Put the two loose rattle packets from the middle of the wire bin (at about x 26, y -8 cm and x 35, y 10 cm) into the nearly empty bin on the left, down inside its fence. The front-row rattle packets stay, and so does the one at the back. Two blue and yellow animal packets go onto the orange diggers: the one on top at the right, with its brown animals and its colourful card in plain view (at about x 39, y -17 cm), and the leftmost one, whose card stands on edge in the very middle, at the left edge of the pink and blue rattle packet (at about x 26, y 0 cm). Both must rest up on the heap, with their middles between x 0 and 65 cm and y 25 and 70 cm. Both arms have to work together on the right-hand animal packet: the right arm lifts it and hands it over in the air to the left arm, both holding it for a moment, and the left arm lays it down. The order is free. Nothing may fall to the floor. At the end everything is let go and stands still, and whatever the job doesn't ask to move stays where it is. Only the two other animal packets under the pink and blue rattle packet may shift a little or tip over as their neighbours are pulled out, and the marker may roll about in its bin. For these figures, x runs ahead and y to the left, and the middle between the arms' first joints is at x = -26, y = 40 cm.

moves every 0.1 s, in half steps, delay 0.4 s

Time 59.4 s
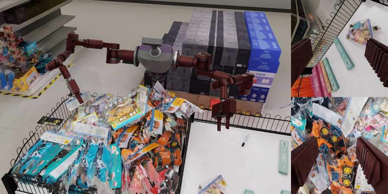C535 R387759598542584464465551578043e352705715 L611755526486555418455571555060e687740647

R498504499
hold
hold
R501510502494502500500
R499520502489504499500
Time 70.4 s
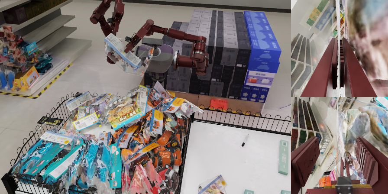C535 R453637609495550414466580548043e406650728 L469660590451529418454572552001e590670643

hold
L515502496501500498499
L529504490
L561506480501496496499
L588510475502494493499
L607510468502492493499
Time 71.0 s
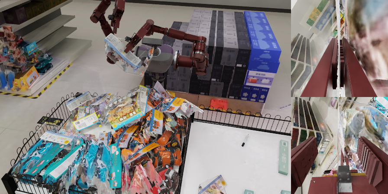C535 R453634612496550414465580548046e406649731 L469661590451529418454572553001e592670643

L618512463502492493499
L621512464502492493499
L623512464504492493499
L621514464504494493499
L621512464502494493499
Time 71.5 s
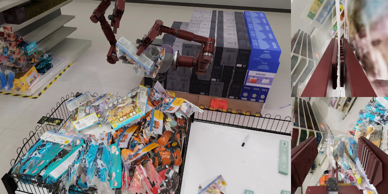C535 R453634612496550414465580548046e406649731 L490663584457533416456573552001e606672639

L621512464502492493499
L621514464504492493499
L621514464504492491499
L623512464502492493499
L621512464502492493499
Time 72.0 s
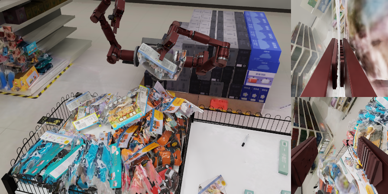C535 R453634612496550414465580548046e406649731 L523666574465538414458575551001e630677635

L621514464504492493499
L619514467504492493499
L619514467502492493499
L621514464502492493499e556546508
L621516464504492493499e552544509
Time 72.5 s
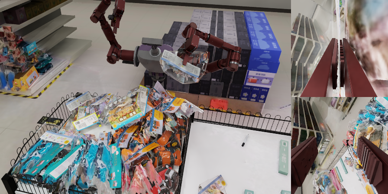C535 R453634613496550414465580548046e406649731 L555670564474543413461577550001e650686636

L617524465504492493499
L617530465502492491499
L613544464504492491499
L611554465504490491499
L601570465502492493499
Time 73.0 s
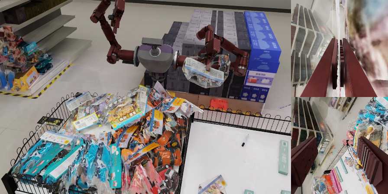C535 R453634613496550414465580548046e406649731 L587674555484547413464579550001e666697639

L589582468502494493499
L579596469503496497499
L565604473
L552614476
L541620477
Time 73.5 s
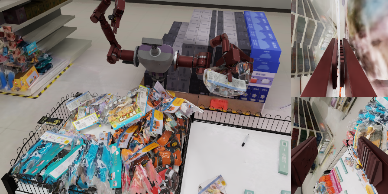C535 R453634613496550414465580548046e406649731 L616688546494550414467581549001e679710645

L528624480
L523628484
L515628486
L511628487
L509628487
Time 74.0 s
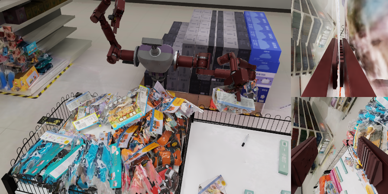C535 R453634613496550414465580548046e406649731 L630717539495550414467581549001e690727654

L511630487
L511628487
L511628487
L509630487e503528510
L509626487e499526502
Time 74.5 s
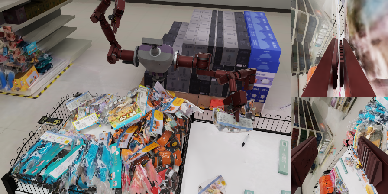C535 R453634612496550414465580548046e406649731 L633750534495551414466580549001e696738663

L509630487
L508626490
L506596492
L505572495
L503550495
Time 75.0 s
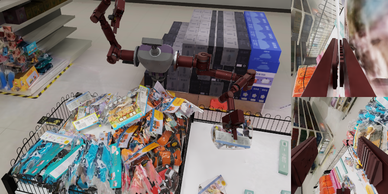C535 R453634613496550414465580548046e406649731 L635780531495550414466580549001e698744667

L501536498
L501530498
L501526498
L499514498
L500504500
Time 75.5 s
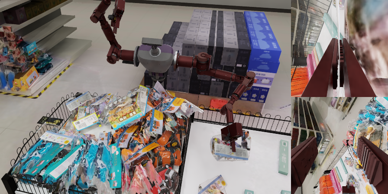C535 R453634613496550414465580548046e406649731 L637804529495552414466580550001e697748665

hold
hold
L498500501500500500538
L498500501500500500538
L500500500500500500519
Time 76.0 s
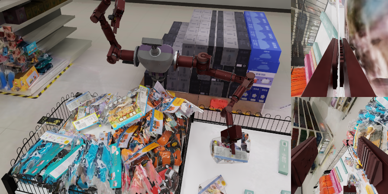C535 R453634613496550414465580548046e406649731 L637809529495552415467580550001e696749664

hold
hold
hold
L501494512
L502486524
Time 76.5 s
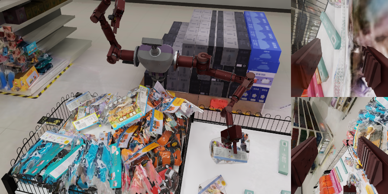C535 R453634613496550414465580548046e406649731 L637809529495552415467580550038e696748664

L503472543
L503460557
L504436553
L509416541
L510406530500498500506
L505404526500500500506
L506432517
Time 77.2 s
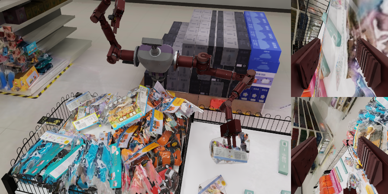C535 R453634613496550414465580548046e406649731 L637804537495552414467580550038e699747671

L504460509
L501480504
L500494500
hold
hold
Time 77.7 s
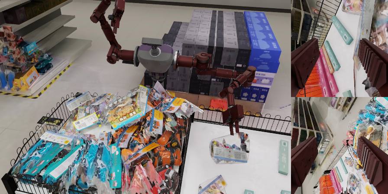C535 R453634613496550414465580548046e406649731 L639780545495551414467581549044e703744679

hold
hold
hold
hold
hold
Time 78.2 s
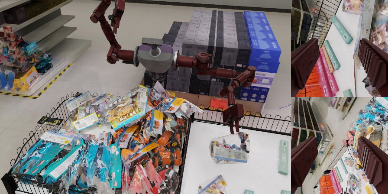C535 R453634613496550414465580548046e406649731 L639779545495552414467580550044e703744679

hold
hold
hold
hold
hold
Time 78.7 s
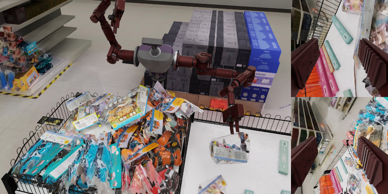C535 R453634613496550414465580548046e406649731 L639779545495552414467580550044e703744679

done
